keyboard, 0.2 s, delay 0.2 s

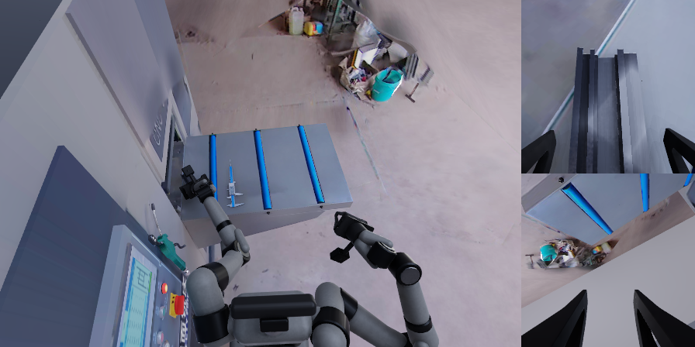R 244 815 392, -15 59 79, -87 -46 18, 38. L -349 1127 723, -43 66 62, 82 0 57, 87. Camera 1156, -2 82 57, 100 2 0

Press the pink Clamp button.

R> a4 f8 w6 i3 q7 j9 x38 L> d4 r22 s7 z2
